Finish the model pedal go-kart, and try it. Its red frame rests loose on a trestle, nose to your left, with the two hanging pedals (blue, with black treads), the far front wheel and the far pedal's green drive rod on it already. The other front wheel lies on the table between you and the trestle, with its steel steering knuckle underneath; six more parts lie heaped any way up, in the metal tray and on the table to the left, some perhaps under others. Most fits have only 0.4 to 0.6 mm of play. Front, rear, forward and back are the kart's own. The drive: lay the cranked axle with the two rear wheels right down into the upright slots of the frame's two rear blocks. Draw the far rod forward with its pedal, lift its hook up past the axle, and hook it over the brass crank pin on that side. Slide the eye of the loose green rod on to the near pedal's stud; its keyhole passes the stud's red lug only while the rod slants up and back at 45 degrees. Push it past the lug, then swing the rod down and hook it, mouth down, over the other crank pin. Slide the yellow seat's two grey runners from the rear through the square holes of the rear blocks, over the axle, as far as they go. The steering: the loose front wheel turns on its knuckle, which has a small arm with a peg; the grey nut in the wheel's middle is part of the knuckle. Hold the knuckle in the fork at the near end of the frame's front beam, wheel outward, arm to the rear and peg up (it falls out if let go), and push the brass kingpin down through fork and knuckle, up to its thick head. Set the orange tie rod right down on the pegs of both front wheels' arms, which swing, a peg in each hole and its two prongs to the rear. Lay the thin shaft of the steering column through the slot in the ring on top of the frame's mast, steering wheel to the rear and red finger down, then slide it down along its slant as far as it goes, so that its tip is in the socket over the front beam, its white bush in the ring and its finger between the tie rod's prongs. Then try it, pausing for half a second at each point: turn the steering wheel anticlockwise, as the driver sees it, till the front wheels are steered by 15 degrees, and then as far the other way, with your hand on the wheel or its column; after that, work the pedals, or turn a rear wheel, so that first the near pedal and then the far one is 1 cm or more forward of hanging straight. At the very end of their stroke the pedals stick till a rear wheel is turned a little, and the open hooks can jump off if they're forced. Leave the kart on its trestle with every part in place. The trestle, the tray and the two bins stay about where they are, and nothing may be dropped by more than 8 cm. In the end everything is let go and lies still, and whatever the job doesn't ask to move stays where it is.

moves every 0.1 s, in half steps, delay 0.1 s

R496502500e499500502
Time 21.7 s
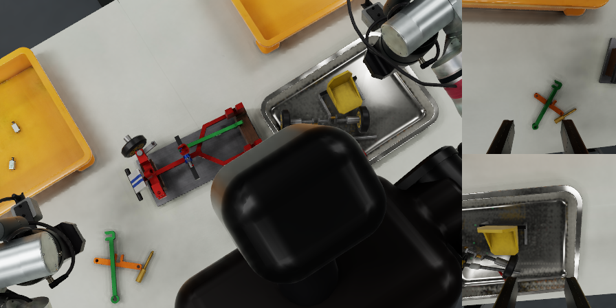C579 R578790358502600503588497548048e612740304 L418787262503599513584491553048e439746198

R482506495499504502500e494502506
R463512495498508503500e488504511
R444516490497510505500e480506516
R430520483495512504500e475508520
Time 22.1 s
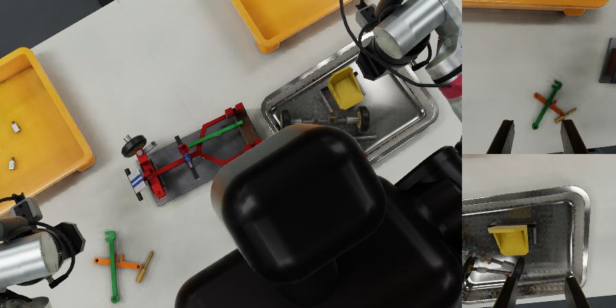C579 R572792356501600502590499543048e609740306 L418787262503599513584491553048e439746198

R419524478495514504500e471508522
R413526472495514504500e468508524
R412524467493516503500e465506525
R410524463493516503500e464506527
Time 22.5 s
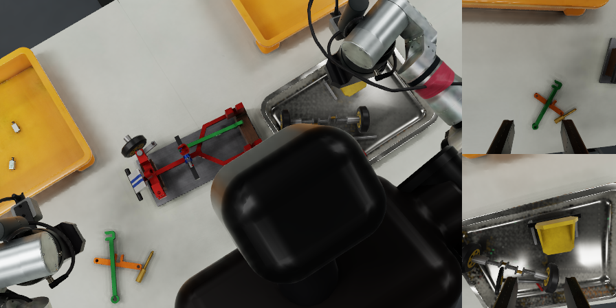C579 R555797351499600498595502531048e604742310 L418787262503599513584491553048e439746198

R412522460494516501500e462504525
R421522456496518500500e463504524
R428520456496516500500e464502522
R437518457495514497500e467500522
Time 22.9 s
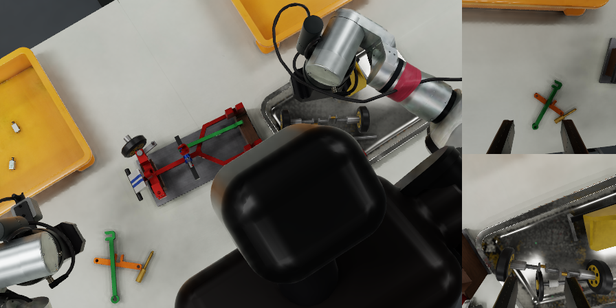C579 R539801342498600495598503517048e597742315 L418787262503599513584491553048e439746198

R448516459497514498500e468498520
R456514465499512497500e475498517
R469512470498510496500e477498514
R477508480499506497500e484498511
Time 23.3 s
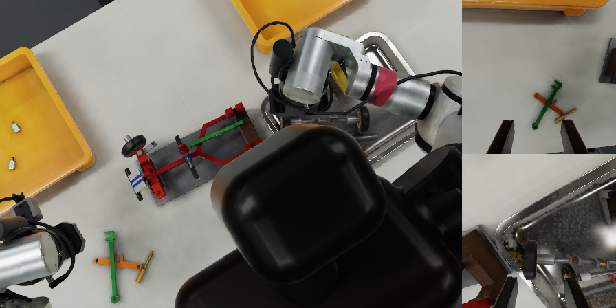C579 R530804335500600493600500507048e591742318 L418787262503599513584491553048e439746198

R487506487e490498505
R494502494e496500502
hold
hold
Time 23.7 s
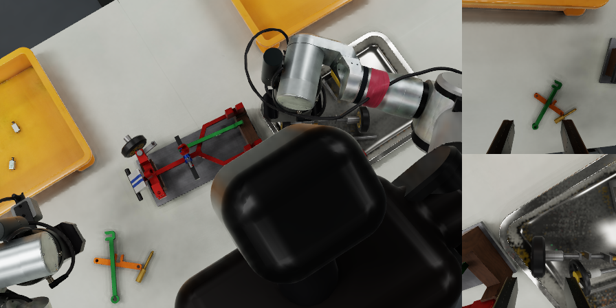C579 R529805333501600493600500506048e590742319 L418787262503599513584491553048e439746198

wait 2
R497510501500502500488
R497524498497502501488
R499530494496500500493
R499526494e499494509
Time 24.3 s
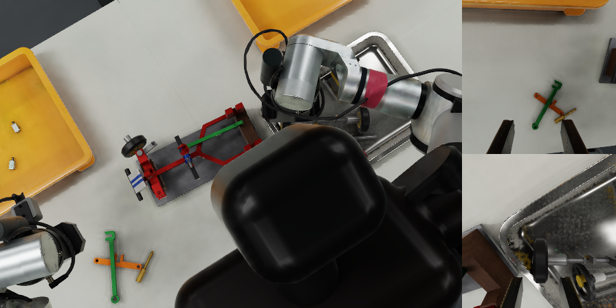C579 R528808333500600492600500506037e589742319 L418787262503599513584491553048e439746198

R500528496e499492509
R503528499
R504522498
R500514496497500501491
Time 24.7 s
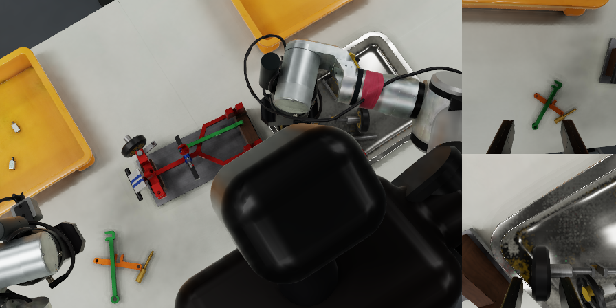C579 R528813333500600491600500506037e589742320 L418787262503599513584491553048e439746198

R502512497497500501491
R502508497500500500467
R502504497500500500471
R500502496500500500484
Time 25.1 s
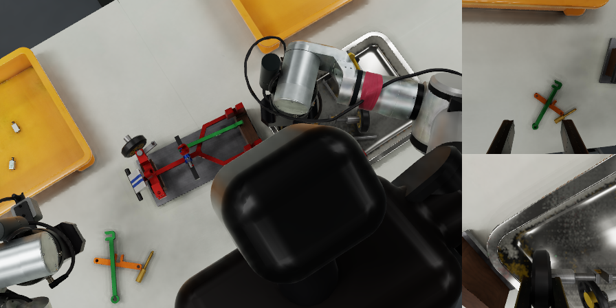C579 R528815333500600491600500506018e589743319 L418787262503599513584491553048e439746198

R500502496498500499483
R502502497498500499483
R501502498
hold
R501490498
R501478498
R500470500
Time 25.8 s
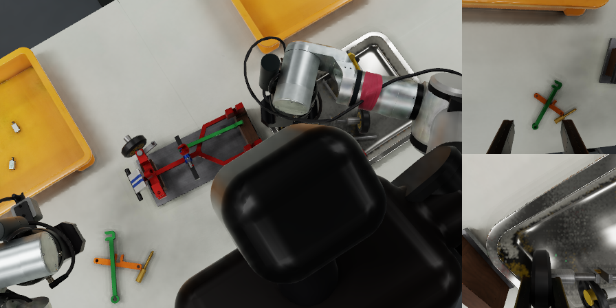C579 R528813332501600490600500506018e589742320 L418787262503599513584491553048e439746198

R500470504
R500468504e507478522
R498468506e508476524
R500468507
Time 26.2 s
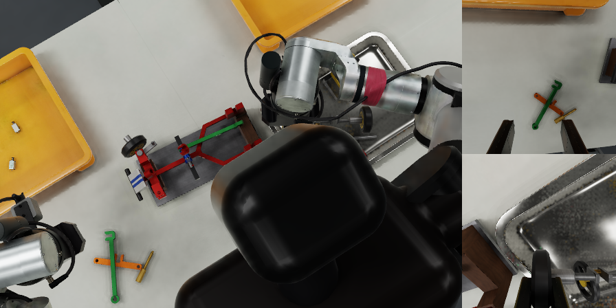C579 R528808332500599490600500505018e590740322 L418787262503599513584491553048e439746198

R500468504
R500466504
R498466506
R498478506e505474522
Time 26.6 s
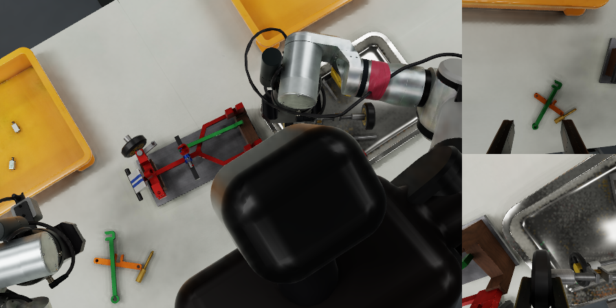C579 R529801332501599490600500506018e591737325 L418787262503599513584491553048e439746198

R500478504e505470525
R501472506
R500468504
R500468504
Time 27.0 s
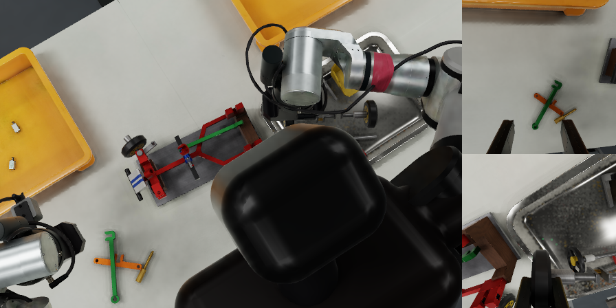C579 R528797332501599490600500506018e591732328 L418787262503599513584491553048e439746198

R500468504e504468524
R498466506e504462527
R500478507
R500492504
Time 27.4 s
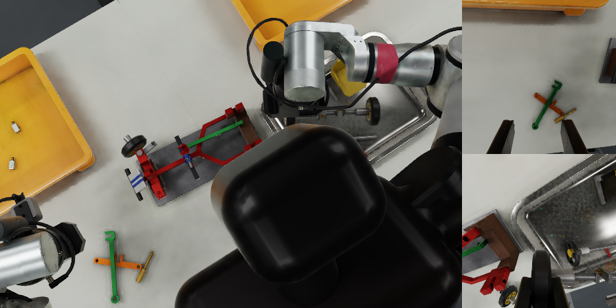C579 R528791332500600490600500506018e592729331 L418787262503599513584491553048e439746198

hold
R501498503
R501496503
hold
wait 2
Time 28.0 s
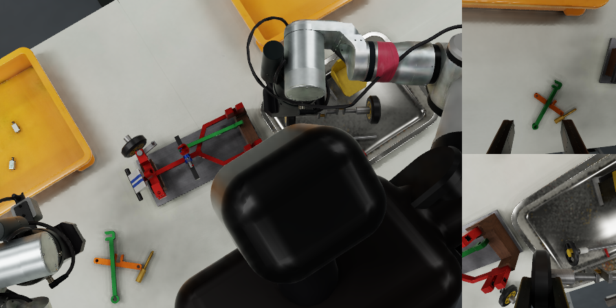C579 R528791332501600491600500506018e591728332 L418787262503599513584491553048e439746198

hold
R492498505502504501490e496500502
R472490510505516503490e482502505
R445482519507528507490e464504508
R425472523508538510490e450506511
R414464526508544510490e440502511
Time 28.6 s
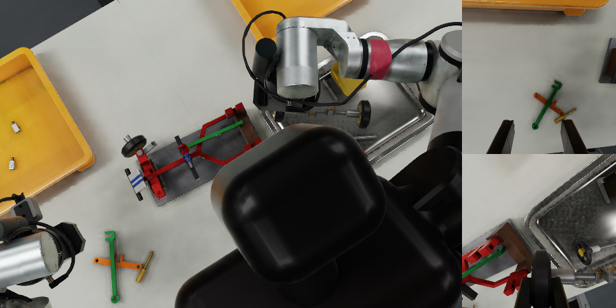C579 R521788335496600494599503490018e587728333 L418787262503599513584491553048e439746198

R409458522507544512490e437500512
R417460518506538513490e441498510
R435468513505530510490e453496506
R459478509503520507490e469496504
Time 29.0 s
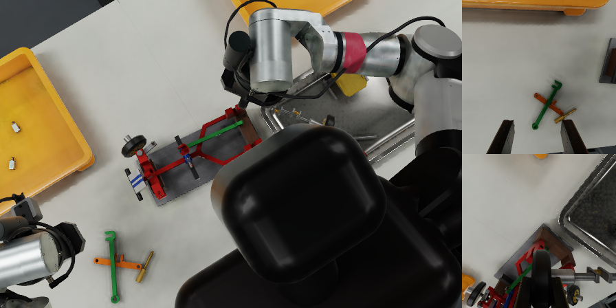C579 R503780340487599502590513459018e576728335 L418787262503599513584491553048e439746198

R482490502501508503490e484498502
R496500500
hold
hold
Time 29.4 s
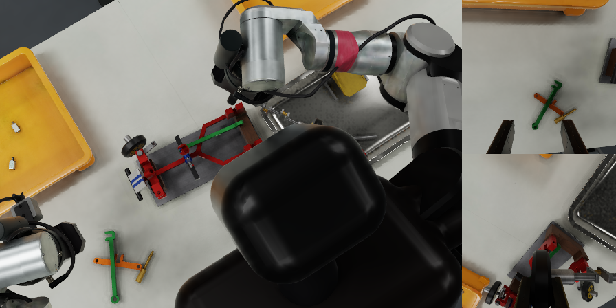C579 R501779340486599503588514455018e572728335 L418787262503599513584491553048e439746198

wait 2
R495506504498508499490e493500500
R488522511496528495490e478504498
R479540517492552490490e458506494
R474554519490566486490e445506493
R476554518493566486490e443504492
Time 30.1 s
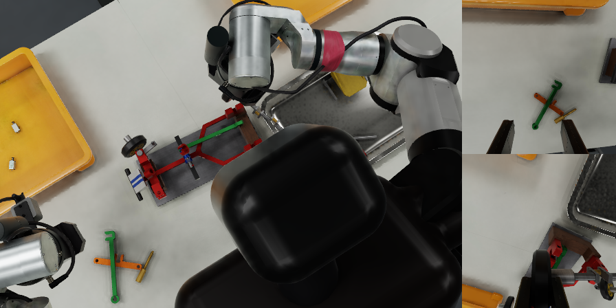C579 R498786343493600501569505427018e566729334 L418787262503599513584491553048e439746198

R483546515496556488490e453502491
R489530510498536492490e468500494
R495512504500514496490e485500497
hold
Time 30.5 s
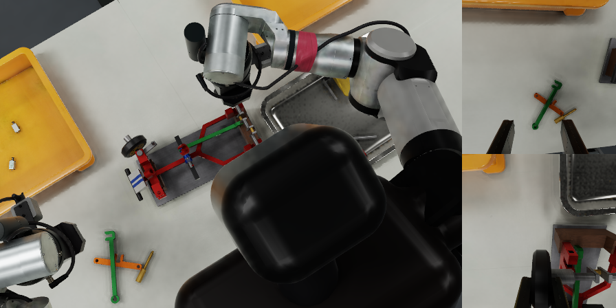C579 R495793345500600501546500411018e559729333 L418787262503599513584491553048e439746198

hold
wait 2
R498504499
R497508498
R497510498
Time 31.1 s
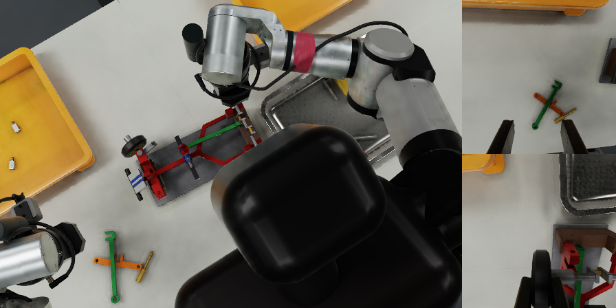C579 R495793345501600501546500411018e558729333 L418787262503599513584491553048e439746198

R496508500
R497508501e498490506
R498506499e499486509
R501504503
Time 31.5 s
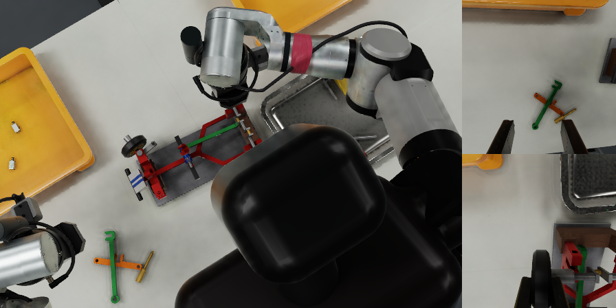C579 R495795345500600501546500411018e558729333 L418787262503599513584491553048e439746198

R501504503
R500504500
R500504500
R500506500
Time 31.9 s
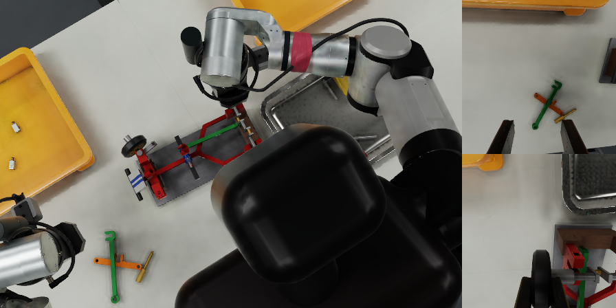C579 R495795345500600501546501411018e558728334 L418787262503599513584491553048e439746198

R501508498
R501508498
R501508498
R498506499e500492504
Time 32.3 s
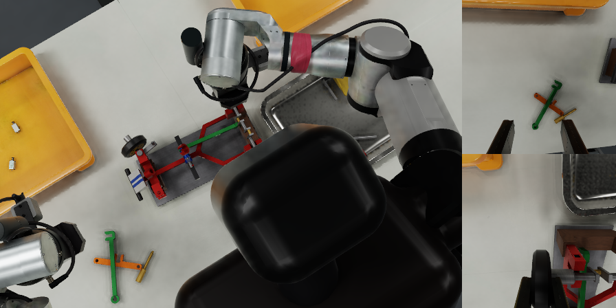C579 R495796345500600501546501411018e558728334 L418787262503599513584491553048e439746198

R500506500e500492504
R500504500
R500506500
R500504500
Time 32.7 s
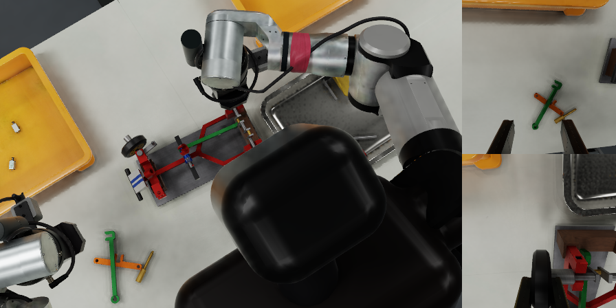C579 R495798345501600501546501411018e558727334 L418787262503599513584491553048e439746198

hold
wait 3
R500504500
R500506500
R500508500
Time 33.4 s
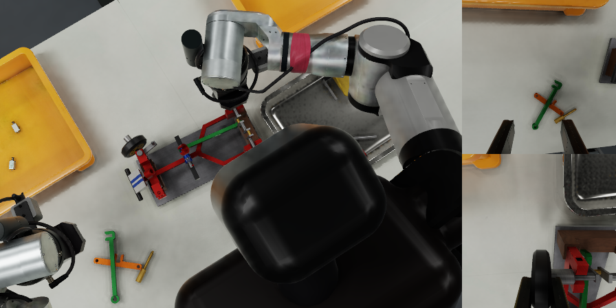C579 R495798345500600501546500411018e558728334 L418787262503599513584491553048e439746198

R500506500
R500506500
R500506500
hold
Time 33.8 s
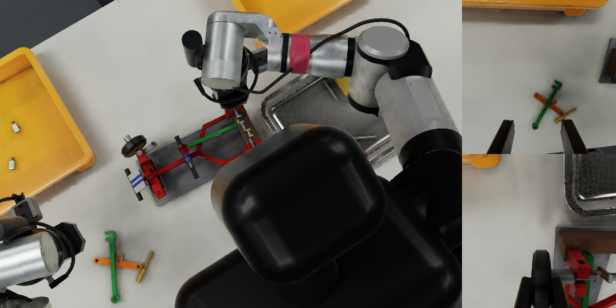C579 R495799345500600501546500411018e557728334 L418787262503599513584491553048e439746198

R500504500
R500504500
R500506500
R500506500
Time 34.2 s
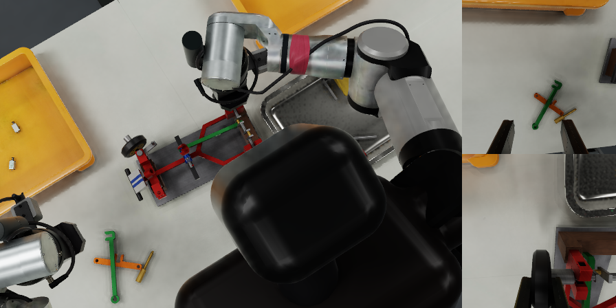C579 R495800345500600501546500411018e557728333 L418787262503599513584491553048e439746198

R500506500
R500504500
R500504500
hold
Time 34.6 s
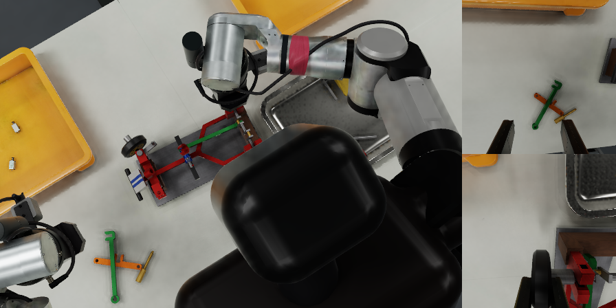C579 R495801345500600501546500411018e557729333 L418787262503599513584491553048e439746198

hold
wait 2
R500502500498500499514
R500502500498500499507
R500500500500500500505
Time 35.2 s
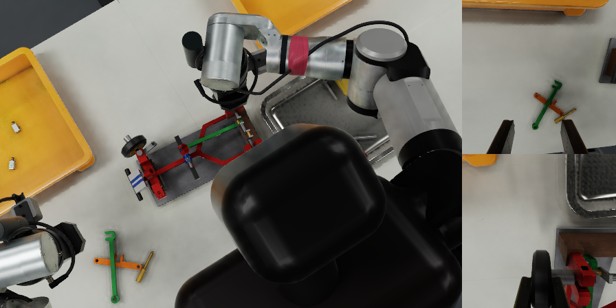C579 R495802345501600500546500411026e557729333 L418787262503599513584491553048e439746198

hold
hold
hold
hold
